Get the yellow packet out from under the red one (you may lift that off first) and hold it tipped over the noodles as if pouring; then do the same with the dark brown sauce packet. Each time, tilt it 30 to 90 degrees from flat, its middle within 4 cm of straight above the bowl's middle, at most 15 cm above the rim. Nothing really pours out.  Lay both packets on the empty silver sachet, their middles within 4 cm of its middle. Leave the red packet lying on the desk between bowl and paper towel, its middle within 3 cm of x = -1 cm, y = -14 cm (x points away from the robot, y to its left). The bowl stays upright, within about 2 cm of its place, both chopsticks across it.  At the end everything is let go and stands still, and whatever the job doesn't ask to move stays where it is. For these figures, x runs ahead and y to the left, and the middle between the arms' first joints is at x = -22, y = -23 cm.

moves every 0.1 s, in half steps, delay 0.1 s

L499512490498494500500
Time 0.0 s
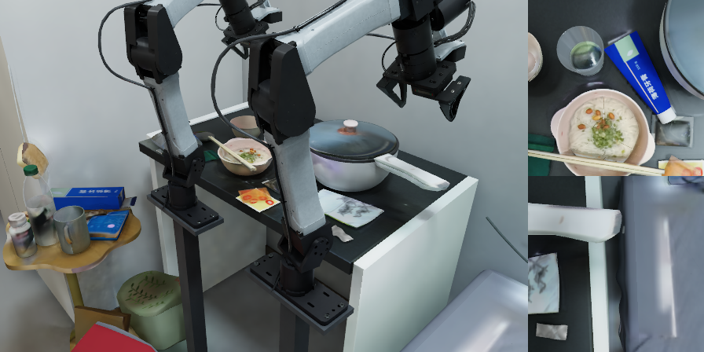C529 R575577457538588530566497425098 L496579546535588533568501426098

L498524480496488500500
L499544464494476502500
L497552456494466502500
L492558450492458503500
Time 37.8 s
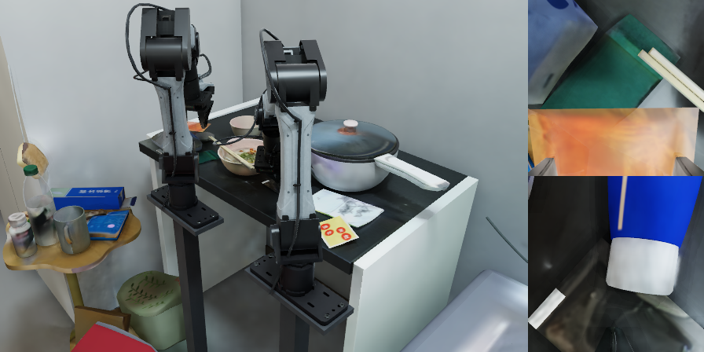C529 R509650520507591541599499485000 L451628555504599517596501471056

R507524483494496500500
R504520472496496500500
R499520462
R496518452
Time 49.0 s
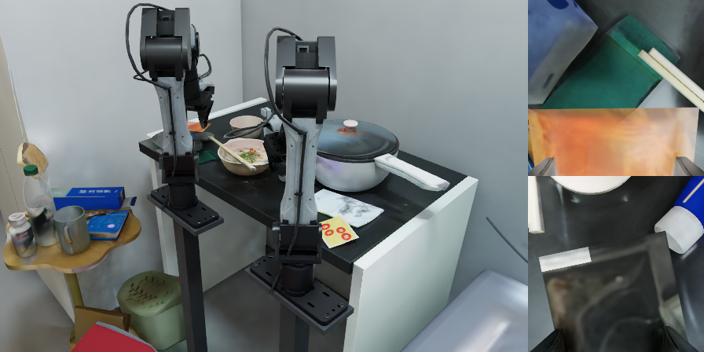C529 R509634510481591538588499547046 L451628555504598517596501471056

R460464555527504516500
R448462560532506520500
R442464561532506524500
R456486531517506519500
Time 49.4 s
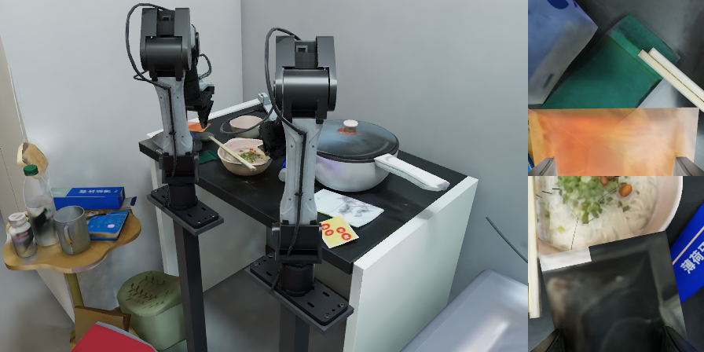C529 R505627522476579556589494546046 L451628555504598517596501471056

R460502523514506521500
R458510529520508523500
R452522532522506524500
R452542526518506525500
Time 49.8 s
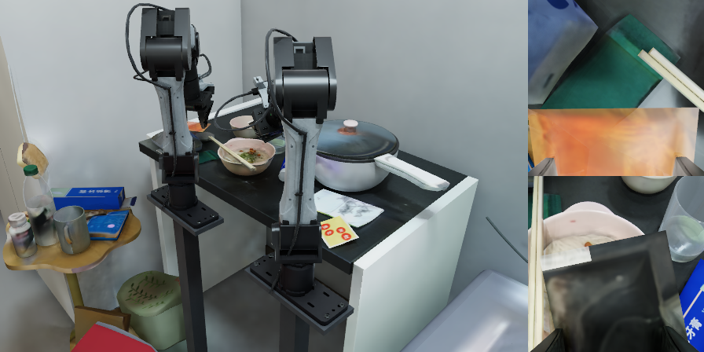C529 R499618533471561574590492543046 L451628555504598517596501471056

R456560523512506525500
R461570515506506524500
R470570506500506520500
R476566504497506516500
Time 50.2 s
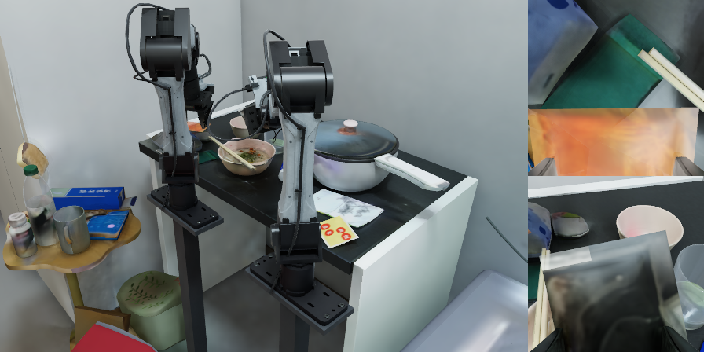C529 R493616541466540585591493540046 L451628555504598517596501471056

R480564502495506514500
R482564499493506513500
R486564497493506511500
R490562497490506507500
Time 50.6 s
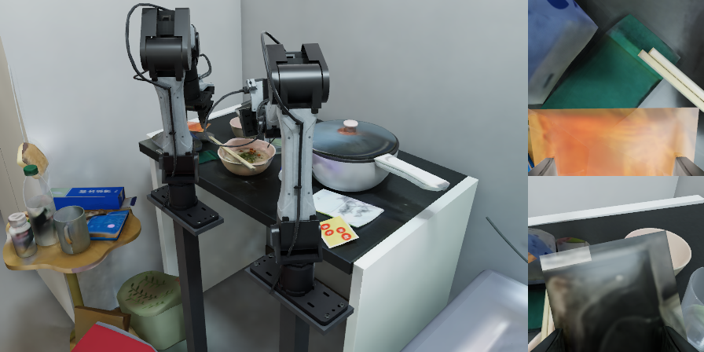C529 R490616544463530588592496540046 L451628555504598517596501471056

R492562497490506507500
R490560499492506507500
R492560499492506507500
R495564492486506505500
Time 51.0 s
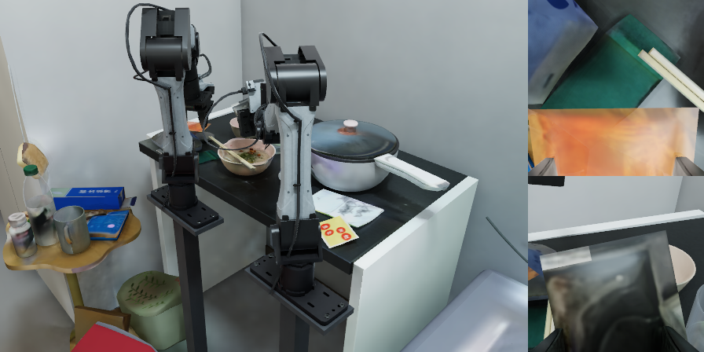C529 R488616546462523589592496540046 L451628555504598517596501471056

R499562488484506503500
R499556488484506503500
R499556488486506501500
R499556488486506501500
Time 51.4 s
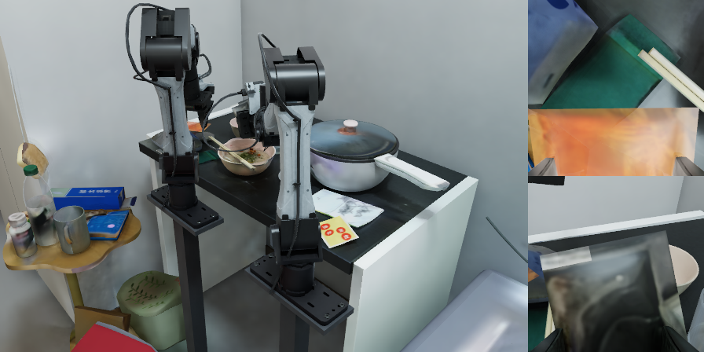C529 R487617546462523590592498540046 L451628555504598517596501471056

R501548488488506501500
R502528494492504501500
R502508498
hold
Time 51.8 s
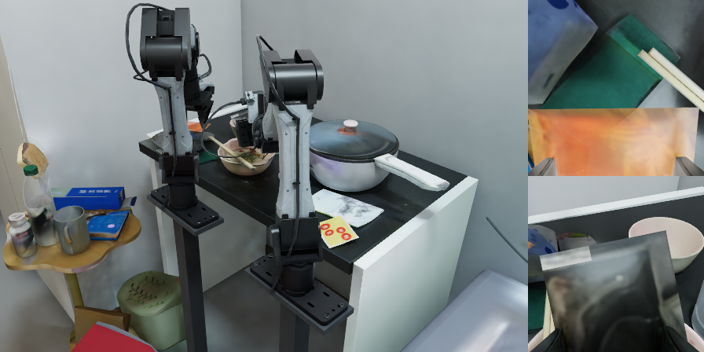C529 R487624545464528589593500538046 L451628555504598517596501471056

hold
hold
R511502483494500496500
R522504468490500495500
R536498447485500489500
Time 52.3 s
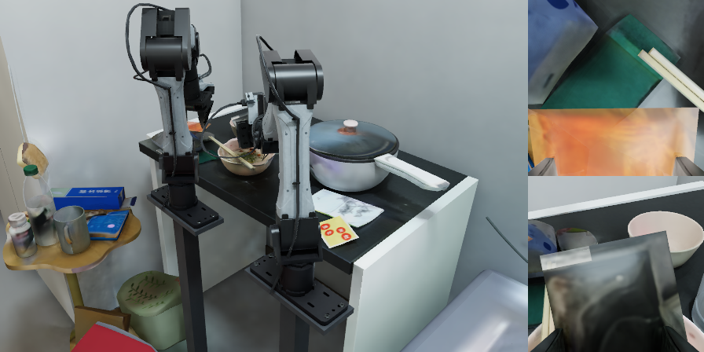C529 R488626543464532588593501537046 L451628555504598517596501471056

R545474438487500487500
R548462448493500486500
R546464448495498486500 L510500493500496500500
R546478440489496485500 L519500485500494500500
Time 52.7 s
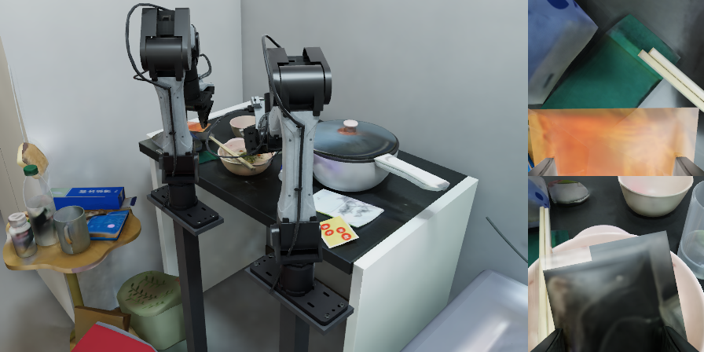C529 R494628533469546583594501534046 L451628555504598517596501471056

R549484430485494485500 L524502476500490500500
R533474455497492488500 L520502478500492500500
R531476458497492488500 L528504472498488500500
R536488445491492487500 L537506461498484500500
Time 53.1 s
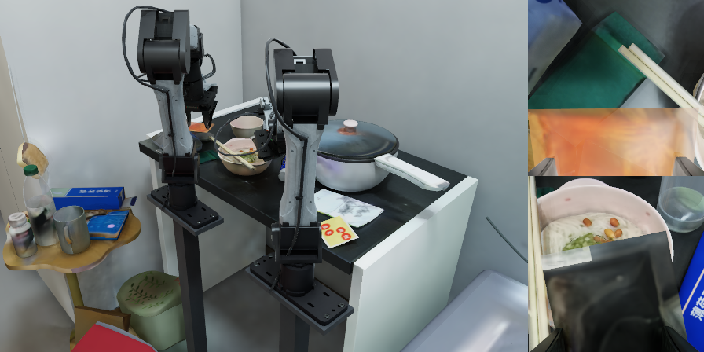C529 R502628523473557578594499533046 L454628553505598518596500474056

R547490432487494487500 L548506450498480500500
R531480456497492490500 L531504462496480502500
R529484456497490490500 L533506457496476502500
R534494443491490489500 L542508451496472504500
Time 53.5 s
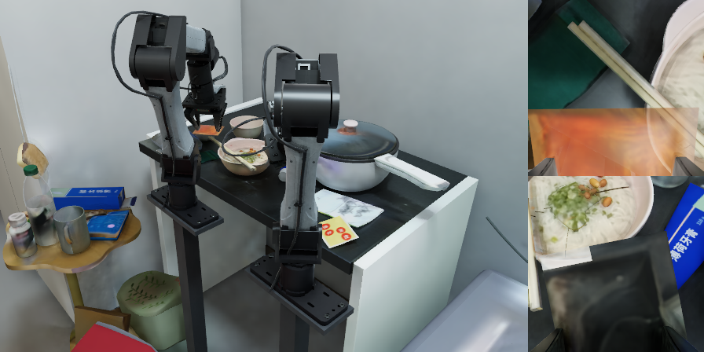C529 R509629514478566572595497532046 L462628547505598519598499479056

R543498433487492489500 L553508438496470502500
R529488456497490490500 L533506457498472502500
R527490456497490490500 L531506458498468504500
R532500443493490490500 L538508451498468504500
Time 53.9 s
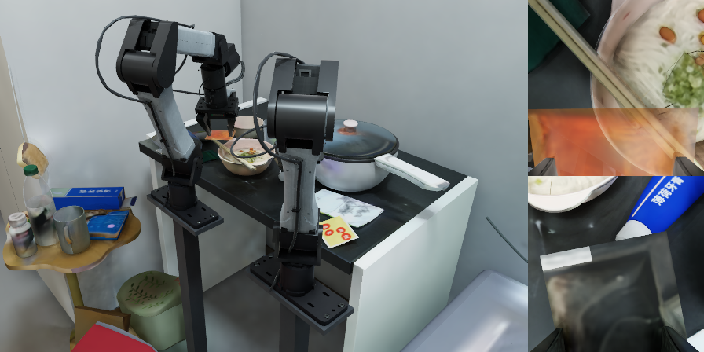C529 R516631504481574565595495532046 L470628540503598518599499487056

R541504433489492491500 L550508442498466504500
R527496456497490492500 L529506460500470504500
R525498458497488492500 L529506462500466504500
R530504446493488492500 L535508455500466506500
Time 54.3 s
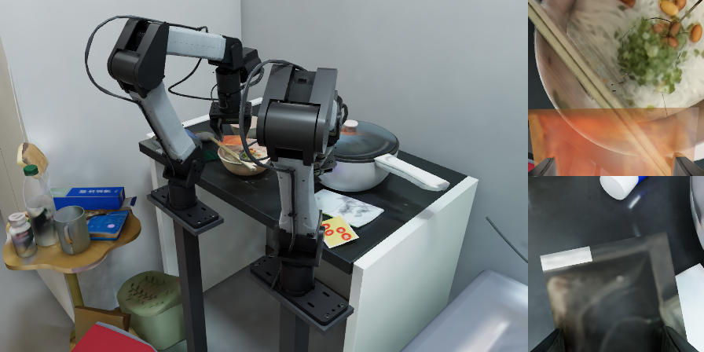C529 R522633495485580559595494532046 L479628532502598517600499496056

R539508433491490491500 L546508444500466506500
R525500456497488492500 L529508464500468506500
R523500458499488492500 L532504468502466504500
R528506448496488494500 L541500465504466504500
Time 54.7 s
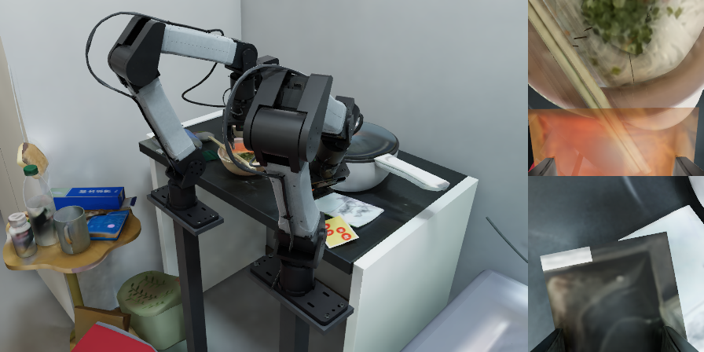C529 R529635486489585552594493532046 L487630523499599516600500507056

R537512435491490493500 L557498456504466504500
R523504458498488494500 L542492475506470502500
R521504460497486492500 L544492475506468500500
R525508454495488492500 L552492466506470500500
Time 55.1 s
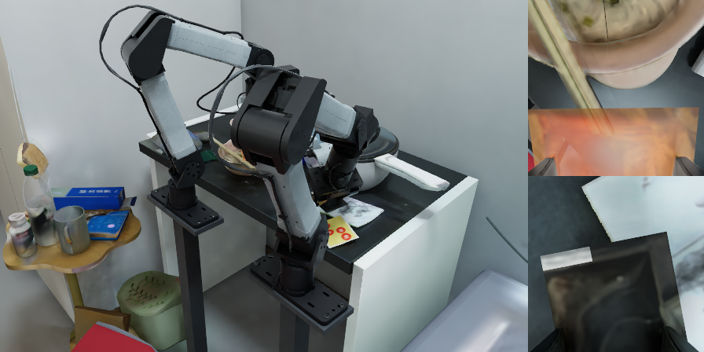C529 R535638476492589546594492532046 L494631515496599515598502518056

R532514443493488492500 L565494455506468500500
R525524456497488492500 L559520461506468500500
R514532471500488494500 L552542470506470500500
R505534482500488496500 L541554479506474502500
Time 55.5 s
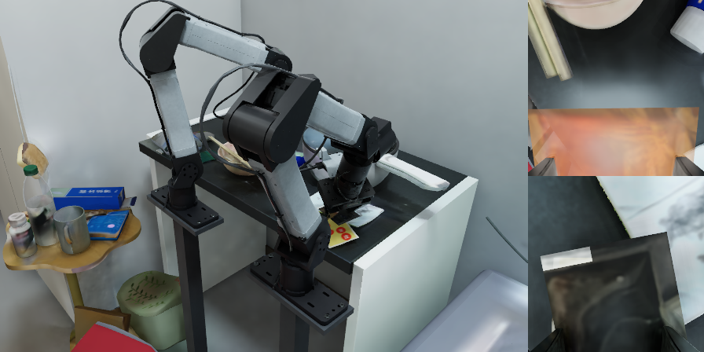C529 R540642468494591541594491533046 L503633508494599514596502528056

R503530490500490498500 L521562488504482504500
R502524496502492498500 L502564498504488506500
R500520498504494498500 L490564501505494508500
R498514498 L486552501503498508500
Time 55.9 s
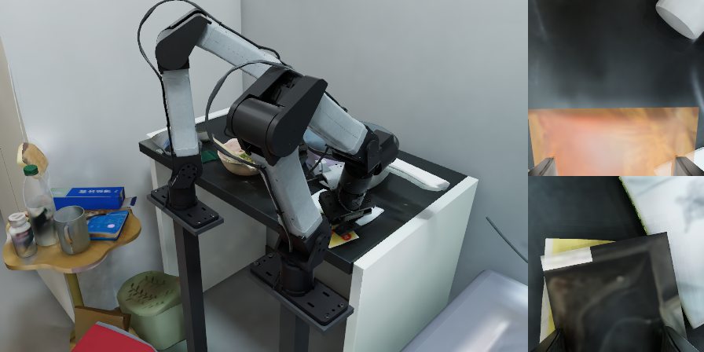C529 R541648467494591540593490536046 L509642506495599514593500537056

R498506498 L486544501503500508500
L488538501505500508500
L488536501503500508500
L486532501503500508500
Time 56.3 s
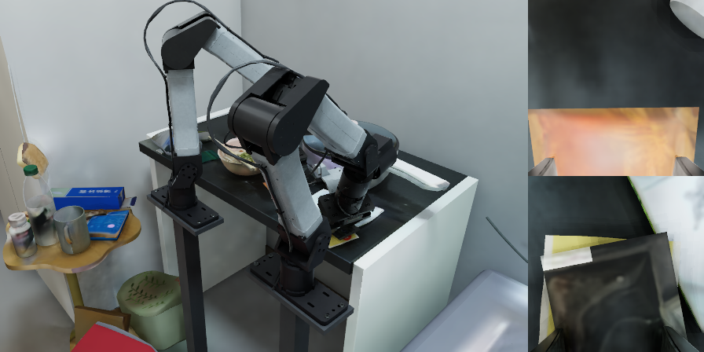C529 R541649467494591540593490536046 L509648506495599514593500537056

L486524501505500508500
L488522501505500508500
L490524501505500508500
R498498502 L488528501503502508500
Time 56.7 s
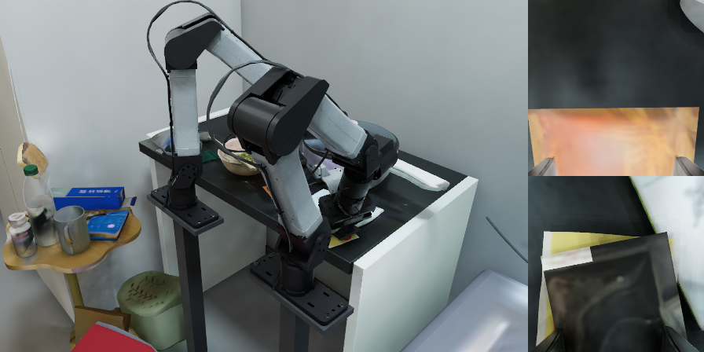C529 R541649466494591540592489537046 L509650506494599514593500538056

R498498502 L486528501503502508500
R498498502 L486522501503502508500
R498496504 L486516501505502508500
R498498502 L488512501504502506500
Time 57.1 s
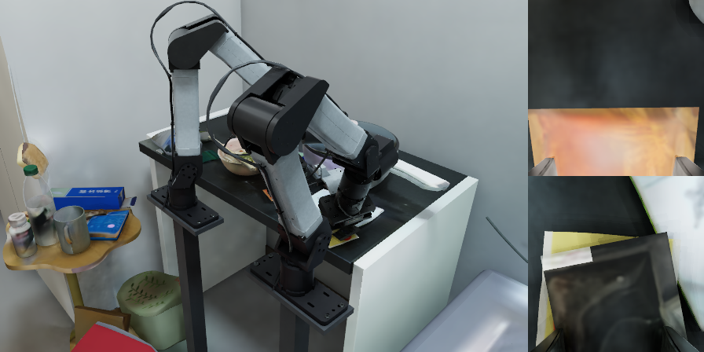C529 R541649466494591541592489537046 L509652506494599514593500538056

R500498502 L488512501504502506500
R500498502500500500528 L488510501504502506500
R500498502500500500528 L490508503504502506500
R500498500500500500515 L492508503502502506500
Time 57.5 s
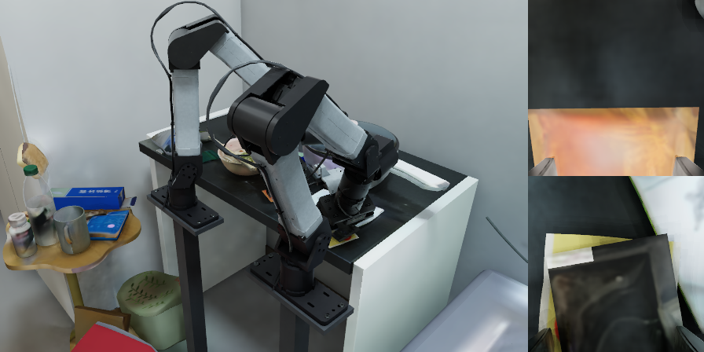C529 R541649467494591541592490537065 L508653506493599515593501538056

L494506502
L496504500
hold
L500500500500500500531
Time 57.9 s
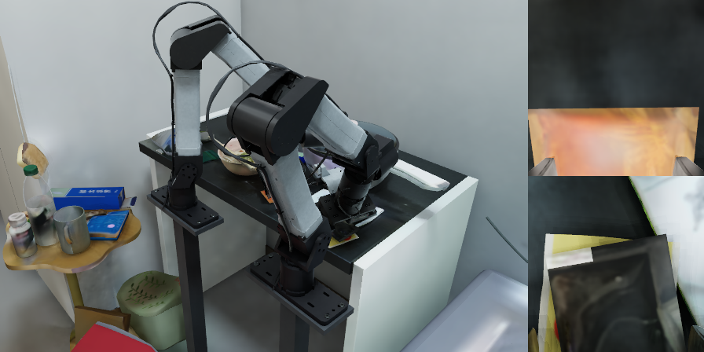C529 R541649467494591541592489537073 L508654506491598516593502537056

L500500500500500500531
L500500500500500500517
hold
hold
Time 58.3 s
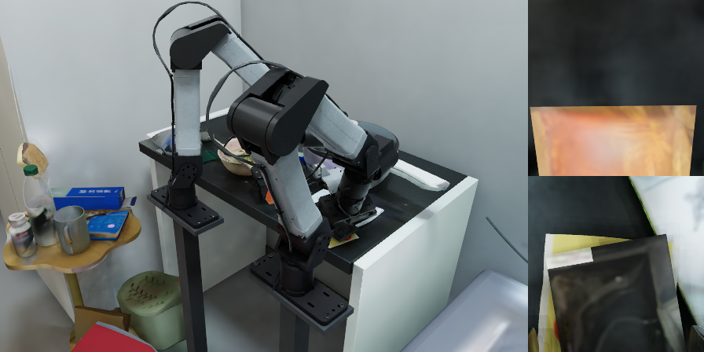C529 R541649467494591541592489537073 L508654506491598516593502537086

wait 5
R507484508506500494500 L506486500501500492500
R513470511511500487500 L514472501501500486500
R511460507507502491500 L512458501501500488500
R504458502500502500500 L508448499502500494500
R506444494496502504500 L506434498500500500500
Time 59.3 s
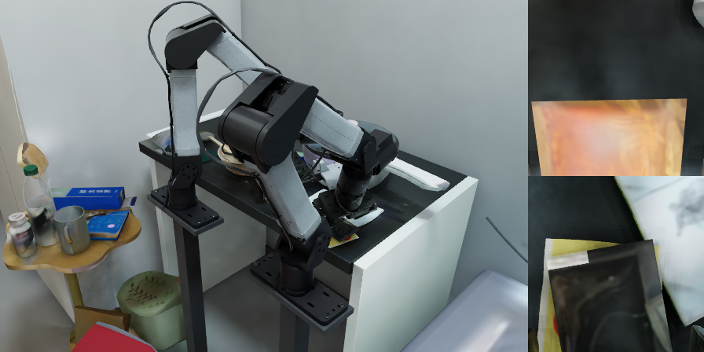C529 R541645466496590543592486537073 L507652506493598516593501537086

R513428491496500504500 L518416497500500498500
R523422484 L530404494501498492500
R529424482504498496500 L533404491501498488500
R527440482505496492500 L531420492501498486500
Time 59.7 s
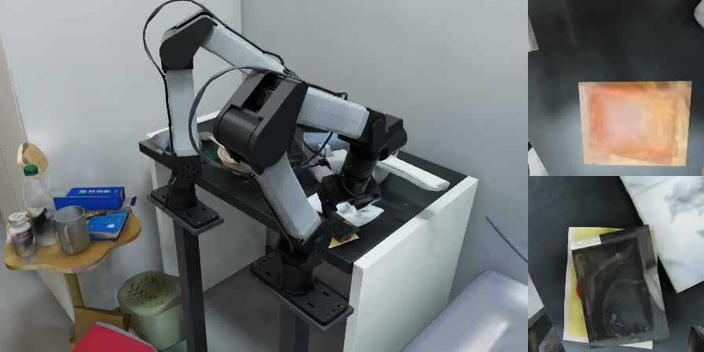C529 R541635463492592539593493535073 L505641504486598516593507536086

R523452486505494492500 L527434492501498486500
R516470495506492494500 L522454494501498488500
R512482503506494494500 L520466497501496488500
R508490505504494496500 L516472499501496490500
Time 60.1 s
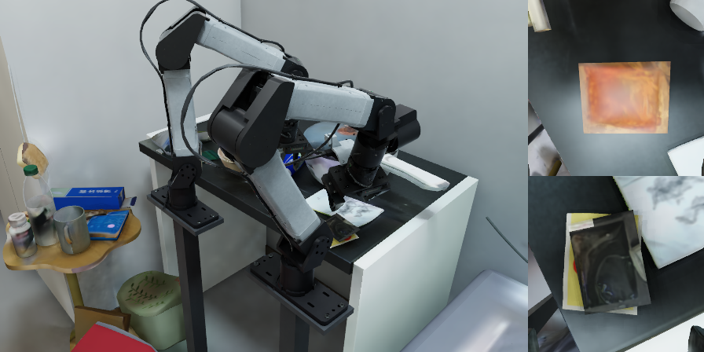C529 R544629460493591540593491536073 L507635503488598516593506536086

R506492504 L514474501501496490500
R508492503 L516474501501498490500
R508492503 L516474501499498490500
R506494504 L512480501499498492500
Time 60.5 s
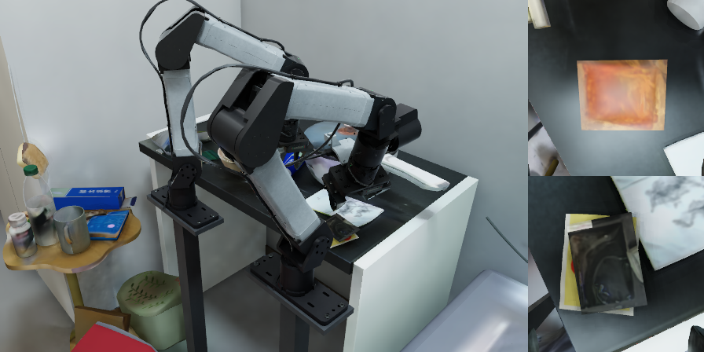C529 R544628460494591541592490537073 L508633503489598516593504537086

R502498502 L506488500
L502496500
hold
hold
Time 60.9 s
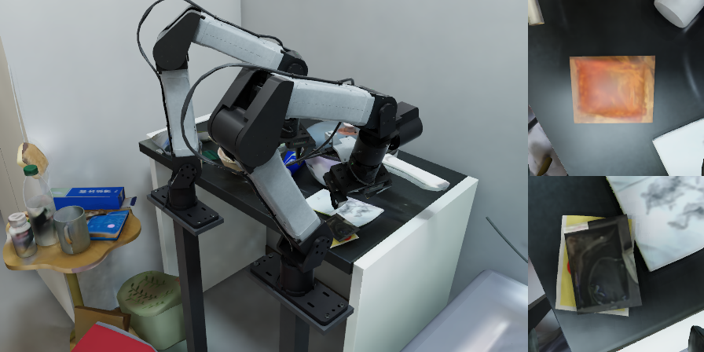C529 R544628460494591541592489538073 L509631503492598516593502537086

hold
hold
hold
hold
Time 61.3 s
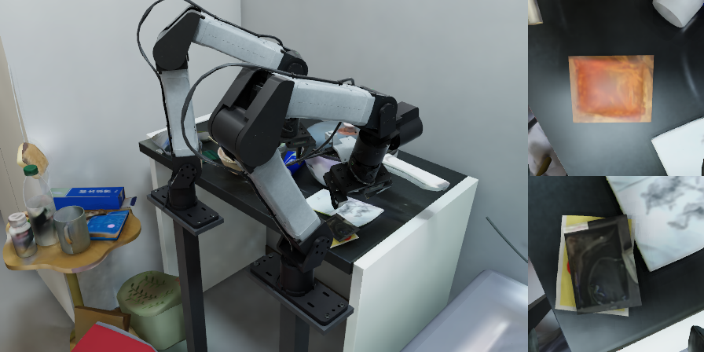C529 R545628460494591541592489538073 L509631503492598516593502537086

hold
hold
hold
hold
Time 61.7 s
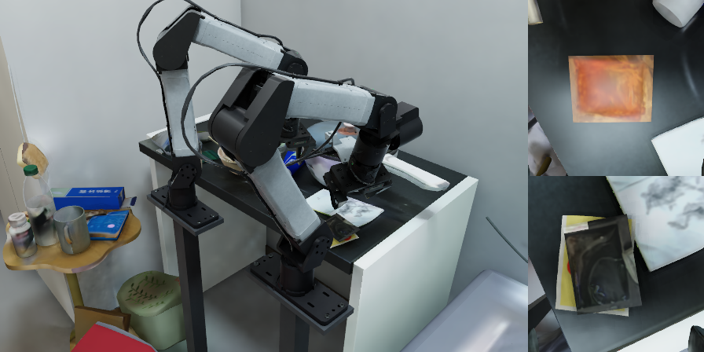C529 R544628460494591541592489538073 L509631503492598516593502537086

hold
hold
hold
hold
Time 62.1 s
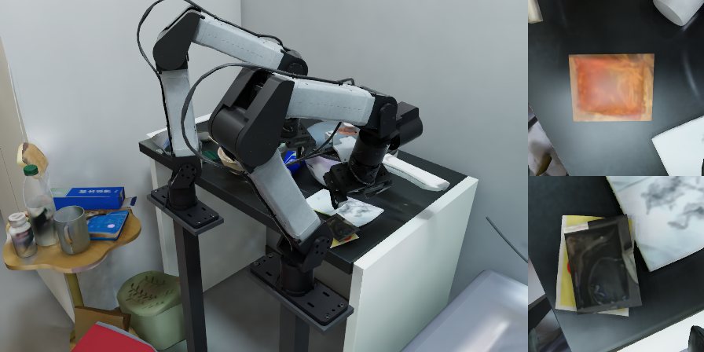C529 R544628460494591541592489538073 L509631503492598516593502537086

done
